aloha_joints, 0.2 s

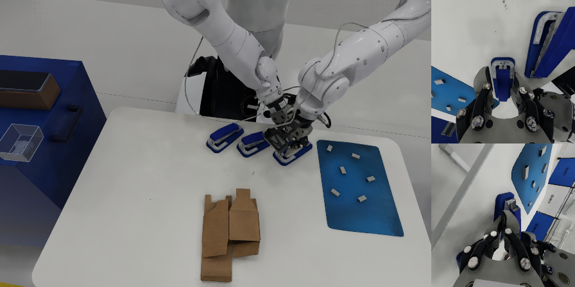R joints -5 -98 -51 -78 -71 21 34, 365 148 24, 53 57 -63, 43 46 78, 0. L joints 9 -59 9 -83 18 4 -55, 431 105 54, 13 -16 -98, -80 -61 0, 40. Camera 926 -90 729, -59 -2 -81, -7 100 3
[0.158, -1.033, 0.156, -1.452, 0.307, 0.074, -0.965, 0.35, -0.079, -1.703, -0.892, -1.361, -1.241, 0.359, 0.596, 0.00]

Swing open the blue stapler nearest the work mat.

[0.168, -1.046, 0.160, -1.432, 0.311, 0.070, -0.956, 0.34, -0.095, -1.708, -0.897, -1.340, -1.245, 0.360, 0.585, 0.00]
